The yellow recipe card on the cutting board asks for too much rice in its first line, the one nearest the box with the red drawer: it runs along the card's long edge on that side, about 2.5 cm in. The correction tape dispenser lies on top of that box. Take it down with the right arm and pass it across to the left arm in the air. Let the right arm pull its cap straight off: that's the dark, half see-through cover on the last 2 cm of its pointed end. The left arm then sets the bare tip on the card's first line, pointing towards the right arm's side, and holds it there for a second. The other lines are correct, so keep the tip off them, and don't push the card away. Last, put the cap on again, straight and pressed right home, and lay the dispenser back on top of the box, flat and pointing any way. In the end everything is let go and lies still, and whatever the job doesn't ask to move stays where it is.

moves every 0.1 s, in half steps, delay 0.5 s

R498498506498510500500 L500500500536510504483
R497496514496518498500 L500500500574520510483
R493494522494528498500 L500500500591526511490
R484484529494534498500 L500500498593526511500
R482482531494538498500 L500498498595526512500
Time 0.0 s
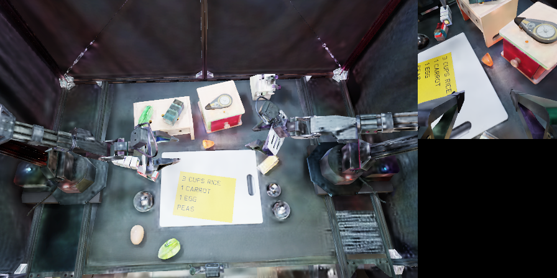C566 R538706345431570518459483410063 L480704332595529514484505599059

R482480533494540498500 L500498498595528512500
R484480533496540498500 L500498500593526511500
R484480533496538498500 L500498500593526511500
R482480533494538498500 L500498500593526511500
R482480533494540498500 L500500502593526511500
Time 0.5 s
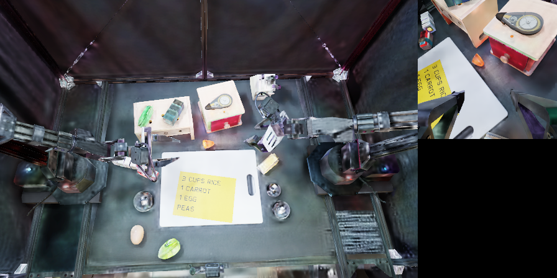C566 R538706349439574528439479424063 L480704333595528514504443582046

R484480533492542500500 L500496496558516505500
R484480533494542500500 L503492490520508499500
R484478535494542498500 L503488486
R484478535492542498500 L501488484498504496500
R486478535492542500500 L503484484498506496500
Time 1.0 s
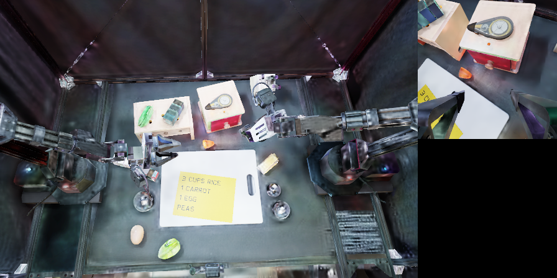C566 R536705356453578541417477448063 L480704333595527514525404514046

R488480537492544500500 L503486486498504496500
R488480539492544498500 L501486486498504496500
R488478539492544498500 L501486484498504496500
R488482539492544500500 L503484484498504494500
R488482537492544500500 L503484484498502496500
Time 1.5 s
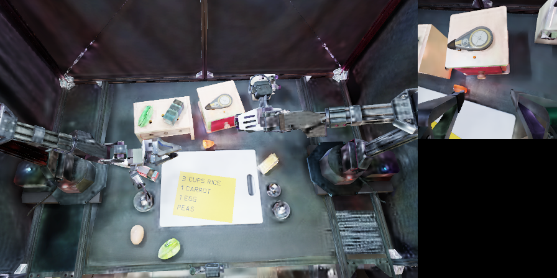C566 R533703362472583548404478482063 L481703331596526511525403504046

R490486537492544500500 L503484484498502496500
R490488537492544500500 L501484484496504496500
R490490537492544500500 L503484486496504494500
R492494538492544498500 L503484488498504494500
R492494538492546498500 L503484486498504494500
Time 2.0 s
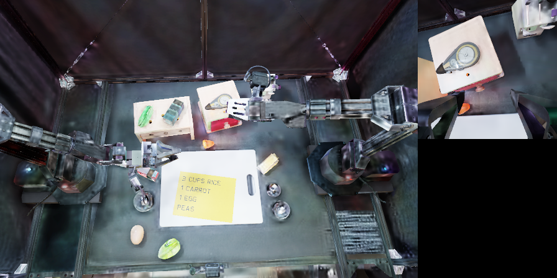C566 R531701368491587548403481516063 L481701328597524508524403504046

R492494538494546500500 L503484484496504496500
R490496537494544500500 L503482482496504494500
R492496538492544500500 L503482484496504496500
R492494538492544500500 L503480484496502494500
R494496538492544500500 L505480486496502494500
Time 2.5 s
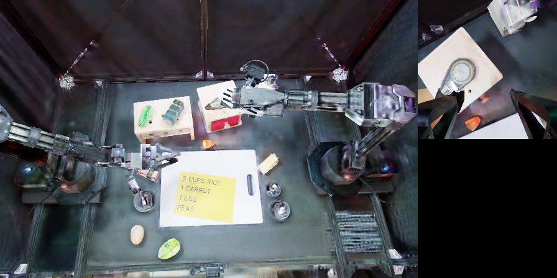C566 R529703374508590542412486545063 L481699325597522506522402503046

R494492526496530500500 L505484490
R495490524498526500500 L504484492
R493488522498528502500 L504482492498502494500
R495488524496528502500 L505480490498502494500
R499486520498520502500 L506482494
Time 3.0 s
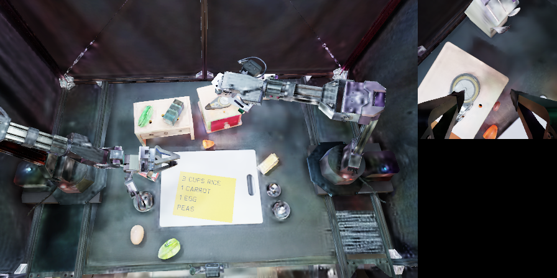C566 R526706381524593529433494574063 L481698321598521502521402504046

R501486520500518502500 L506484494
R497484518500518502500 L506484494498502496500
R497486520498522502500 L506482492
R499486522498524502500 L506480492
R499484518500518502500 L506482494
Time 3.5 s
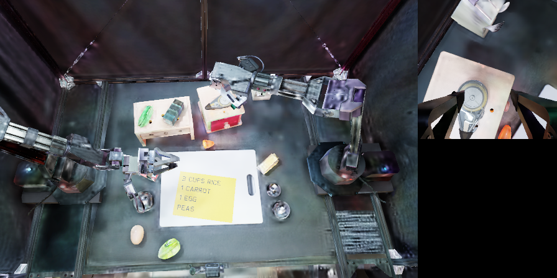C566 R525707384530593521446498584063 L481697320598520501520402504046

R499480514502510502500 L508484496
R500480508 L508482498498500494500
R502480506 L508482498
R502480506 L508484498
R502478506 L506486498
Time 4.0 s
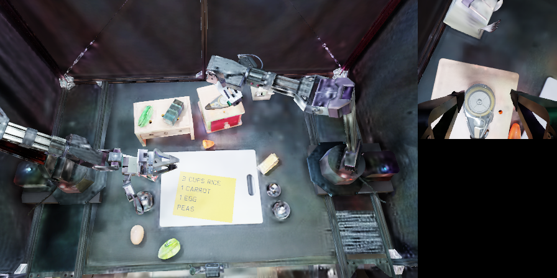C566 R524709386534593515457501590063 L481696319598520500520402504046

R502480506 L504490500
R502482506 L502494500
R502486506
R500488502
R498492500
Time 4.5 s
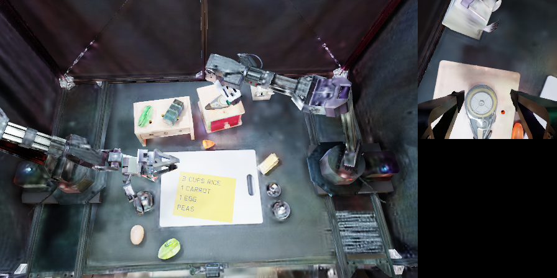C566 R524708387534593515458501591063 L482695319598518500518402504046

R500496500
hold
hold
hold
hold
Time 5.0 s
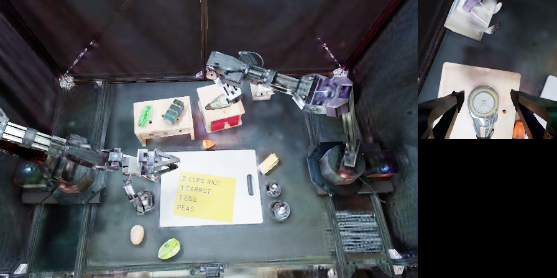C566 R524706387533593515459499591063 L482694318598517500517402504046

R498508496
R498512494
R500516492
R502518492
R502522492
R502522492
R502522492
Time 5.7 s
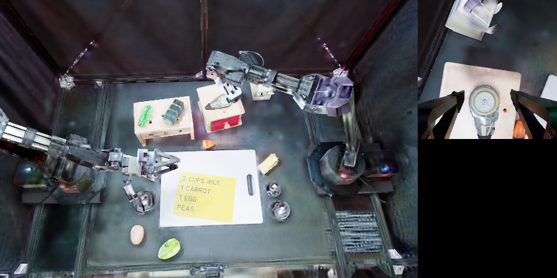C566 R523706388532593516459498591063 L482694318598517500517402504046

R502524492
R503524490
R502524492
R502524492
R503524490
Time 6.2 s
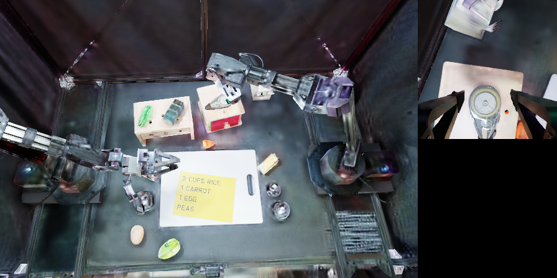C566 R523709388532593516459498591063 L482694318598517500517402504046

R503524490
R502526492
R502528492
R502528492
R504530492496498496500
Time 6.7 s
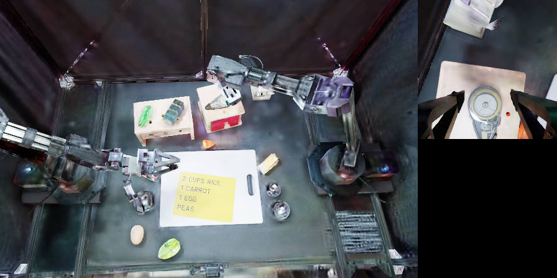C566 R523711388531594517459497591063 L482694318598517500517402504046

R504532492
R504532492496498496500
R505532490496498494500
R506532492496500494500
R504532492496500494500
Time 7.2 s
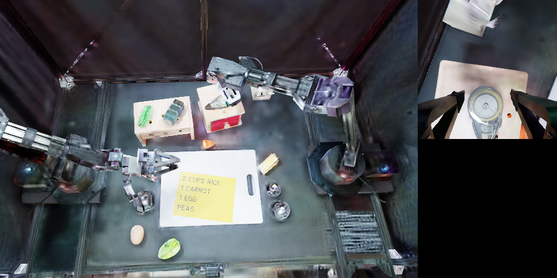C566 R523713388531594517459497591063 L482694318598517500517402504046

R504536492496500494500
R504536492496500494500
R505536490496498494500
R506536492496498494500
R507532490496498494500
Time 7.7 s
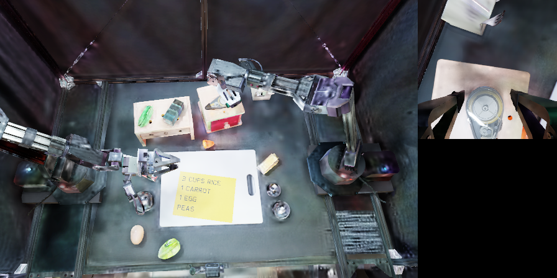C566 R523715388530594517459497591063 L482694318598517500517402504046

R505528490496498494500
R500500500500500500500
hold
hold
hold
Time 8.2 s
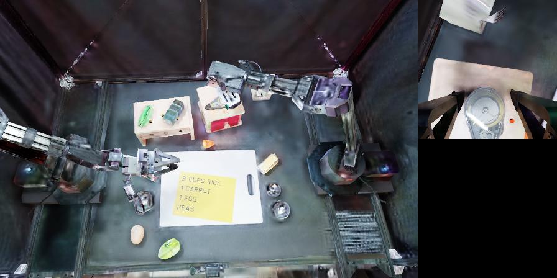C566 R523717388530594517459497591063 L482694318598517500517402504046

R490502493498500498500
R482502491498498496500
R479504487496498494500
R479512483494498492500
R483512485494498494500
R485514487496498496500
R485514487
R483516487
R485514489
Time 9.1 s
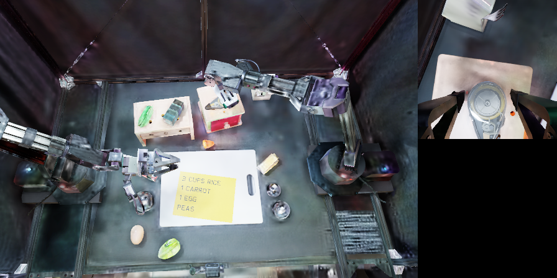C566 R520715387531594516459498591063 L482694318598517500517402504046

R491514489
R494514492
R498514494
R498512494
R498514494
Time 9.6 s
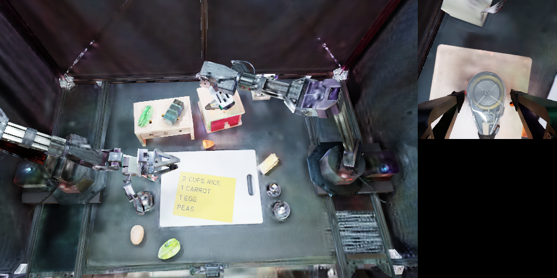C566 R517715386531594516459498591063 L482694318598517500517402504046

R498512494
R498506496
hold
hold
hold
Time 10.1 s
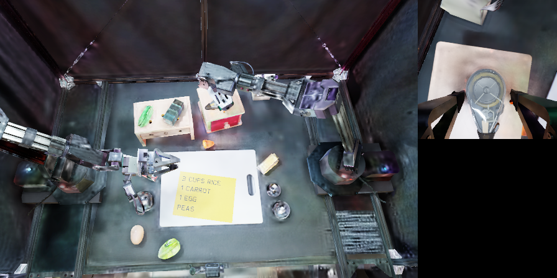C566 R517716385532593516459499591063 L482694318598517500517402504046

hold
R500500500500500500460
R500500502500500500460
R500500500500500500460
R500500500500500500460
R500500500500500500460
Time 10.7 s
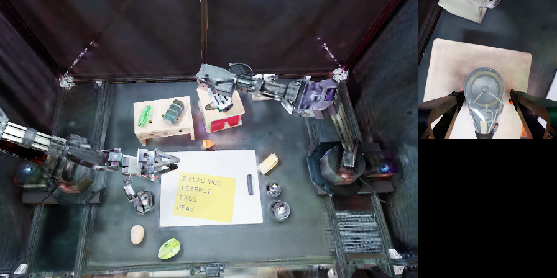C566 R517717385532593515458499591063 L482694318598517500517402504046

R498474492
R495446482
R490428469500492500490 L500500500
R486420459502484502490
R486420459504480504490 L500502500
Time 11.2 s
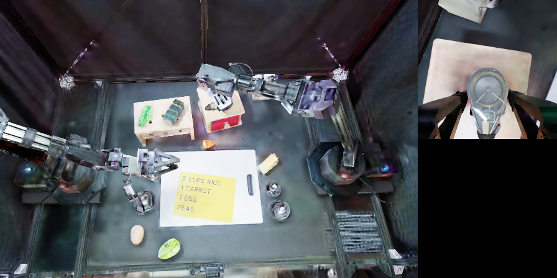C566 R517717385533593515458499591054 L482694318598517500517402504046

R486436463504470506490 L500504498
R488456465506460506490 L500504498
R490472465506456504490 L500504500
R492482463506454502490 L500504498
R492484461506452502490
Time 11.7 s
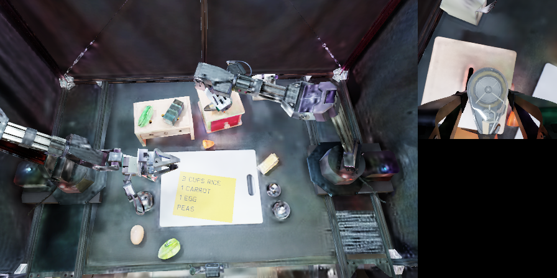C566 R515706377533593518451501587054 L482694318598517500517402504046

R494486464506452502490 L500504498
R494484466506454504490
R492484465506454504490 L500504500
R492486465506452502490 L498504498
R492488465506452502490 L498504498
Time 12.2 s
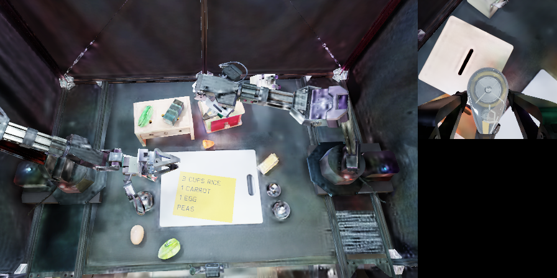C566 R512703369523593530424497565054 L482694319599517500517402504045

R492488463506454502490 L498506500
R492488463506454504490 L498506498
R492486463506454504490 L498506500
R492488465506452502490 L498506500
R492488465506452502490 L498506500
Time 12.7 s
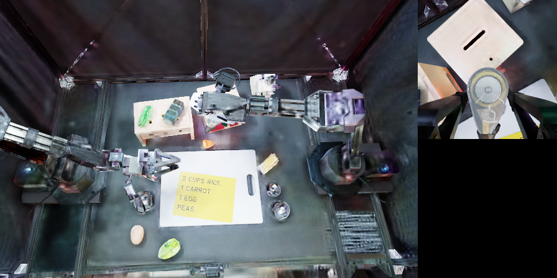C566 R510702360510592538406495535054 L482694318599517500517402504046

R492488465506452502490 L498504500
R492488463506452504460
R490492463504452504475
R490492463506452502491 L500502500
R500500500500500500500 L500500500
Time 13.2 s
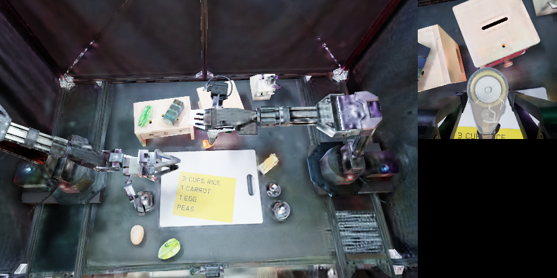C566 R507702352494591541400494499036 L482695318599517500517402504046

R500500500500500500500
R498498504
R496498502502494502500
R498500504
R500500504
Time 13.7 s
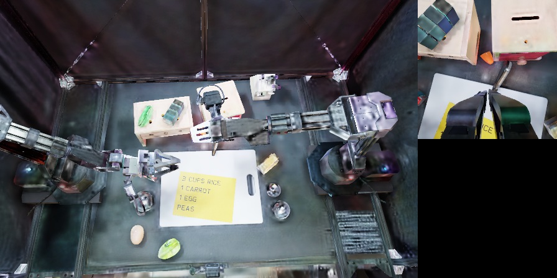C566 R506701345483590540403493475000 L482696318599517500517402504045

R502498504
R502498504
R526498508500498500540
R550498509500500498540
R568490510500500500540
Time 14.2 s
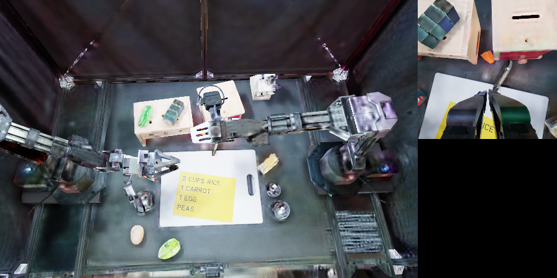C566 R505701346482590540404492475000 L482696318598517500517402504046

R579490513500500502532
R573492514500500502519
R573494514500502500508
R579496515
R571498512
R565498512
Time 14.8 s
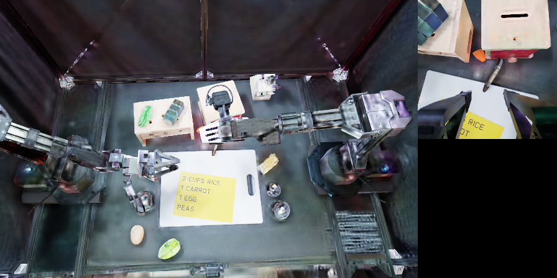C566 R517700347482590540404493473058 L482696318598517500517402504045

R562502510
R556502509
R546504509
R536504508
R528506508
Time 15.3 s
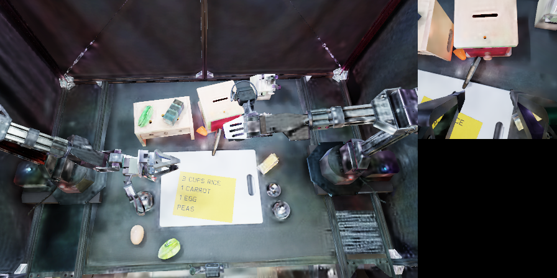C566 R531699349482590540404492474062 L482696318598517500517402504045

R524508505
R522508503
R520508503
R520508503
R520508503
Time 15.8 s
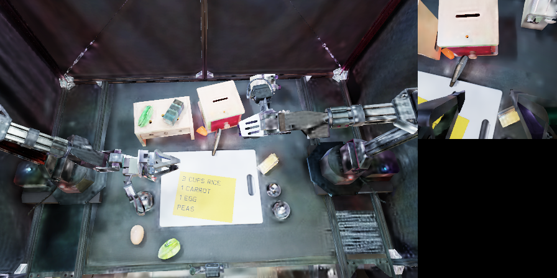C566 R540698350482590540404492474062 L482696318598517500517402504045

R514508503
R508508502
R504510502
R504510502
R504510502
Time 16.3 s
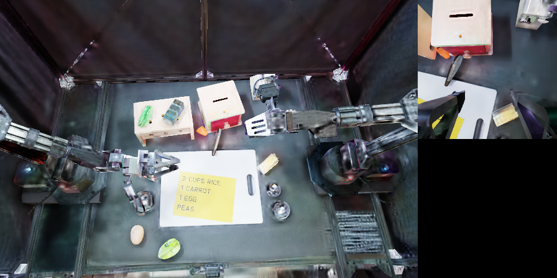C566 R544698351481590540404492474062 L482696318598517500517402504045

R502510502
R502510502
R502508500
R500504500
hold
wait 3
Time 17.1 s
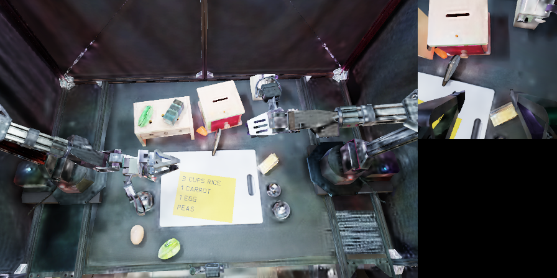C566 R545698351482590540404492474062 L482696318598517500517402504045

R478508499504508500500 L500500500456492499500
R456516495508516498500 L500500500412484501500
R434520492510522499500 L500500500398482502500
R421518487512522501500 L500500500404484502500
R426514492512522501500 L502498500422486501500
R424514492512522501500 L502496500424486500500
R420516489512524501500 L504494500418484499500
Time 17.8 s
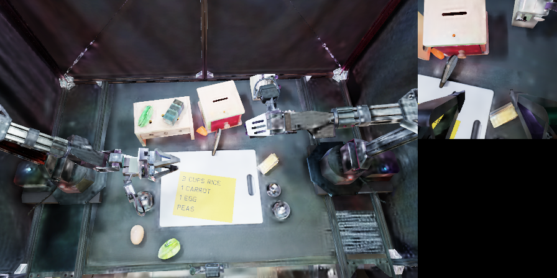C566 R542702351488589543402496481062 L482696318598518501516409538045

R426514490512522501500 L504494500424486500500
R430524490510522503500 L504494500424486500500
R432532494510522503500 L504492502422486499500
R436534494510520503500 L504492502424486500500
R448542497508514502500 L506490506456490497500
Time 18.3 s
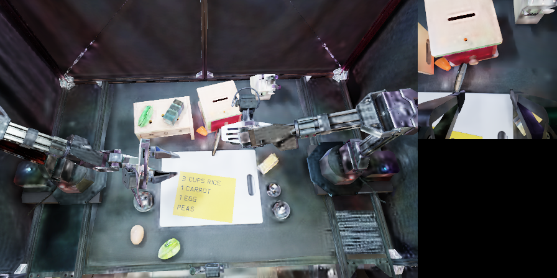C566 R528708350498586551400499498062 L481697317598520501510449585045

R458550500508510504500 L506492506486496497500
R466552500506510504500 L506490506
R474548500504506506500 L506490506
R482542503502502506500 L506494506
R486534505502500506500 L506494506
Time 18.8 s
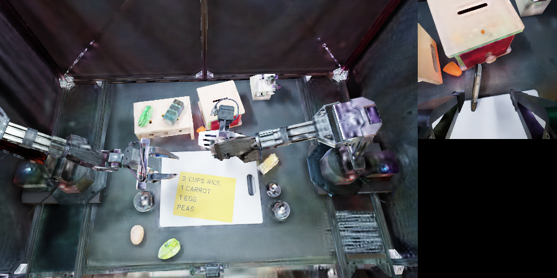C566 R515720349510582557401502515062 L481697316598520499500504600045

R492514504502502506500 L504494504
R498512504 L504496502
R498512506 L502496502
R502514508
R502504506
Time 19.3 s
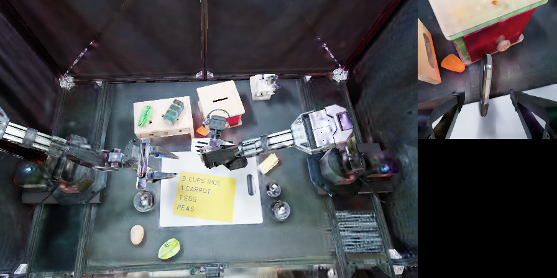C566 R511732350511581558402501517062 L481696316598520500500504600045

R500502504502500502488
R500502504502500502488
R500504504502502502493
R500504506
R500504506
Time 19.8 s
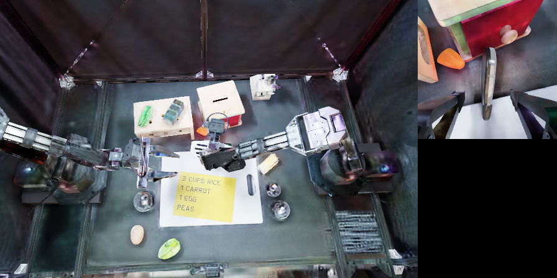C566 R511738350511581558402500518060 L482696317598519500499504600045

R500500504
R500492504502500504493
R500488504502500504493
R500486502
R498486502
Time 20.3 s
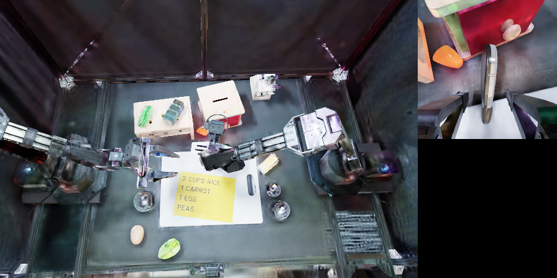C566 R511741351511581558402501518051 L482696317598519500499504600045

R498486502
R498486502
R498486500500502504460
R498486500500502504460
R498490500500500502470
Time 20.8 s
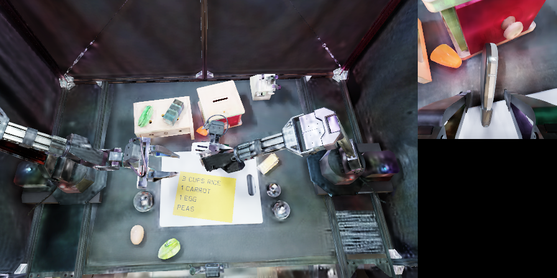C566 R511742351511581558402501517045 L482696317598519500499504600045

R500496500500500500487
R500498500500500500487
R500498500500500500487
hold
hold
